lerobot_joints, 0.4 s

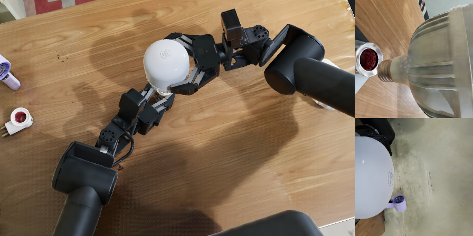R joints -50 -33 78 -66 -65 -21 55, 468 3 164, 1 100 -1, 99 -1 -13, 96. L joints -11 23 -35 -87 13 10 -23, 464 1 21, 53 -76 -38, -82 -58 0, 33. Camera 144 57 1044, 23 -6 -97, -26 -96 0
{"right_j1.pos": -49.8, "right_j2.pos": -33.1, "right_j3.pos": 78.3, "right_j4.pos": -66.0, "right_j5.pos": -65.3, "right_j6.pos": -20.7, "right_j7.pos": 55.2, "right_grip.pos": 90, "left_j1.pos": -10.6, "left_j2.pos": 23.0, "left_j3.pos": -35.2, "left_j4.pos": -87.2, "left_j5.pos": 13.3, "left_j6.pos": 10.1, "left_j7.pos": -23.4, "left_grip.pos": 31}

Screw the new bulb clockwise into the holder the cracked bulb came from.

{"right_j1.pos": -48.4, "right_j2.pos": -28.5, "right_j3.pos": 76.8, "right_j4.pos": -58.4, "right_j5.pos": -66.7, "right_j6.pos": -24.8, "right_j7.pos": 59.1, "right_grip.pos": 52, "left_j1.pos": -10.6, "left_j2.pos": 23.0, "left_j3.pos": -35.2, "left_j4.pos": -87.2, "left_j5.pos": 13.3, "left_j6.pos": 10.1, "left_j7.pos": -23.4, "left_grip.pos": 0}
